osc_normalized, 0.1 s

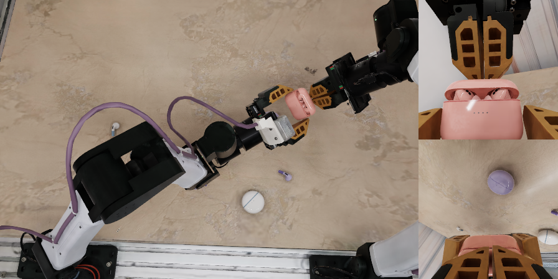R 330 -189 154, 0 57 -82, -79 -50 -35, 0. L 317 -153 135, 52 -84 15, -76 -53 -38, 60. Camera 18 16 802, 31 0 -95, 4 -100 1

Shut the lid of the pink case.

[-0.003, 0.007, 0.000, 0.002, -0.007, -0.003, 1.00, 0.003, 0.001, -0.007, 0.000, 0.000, 0.000, -0.16]
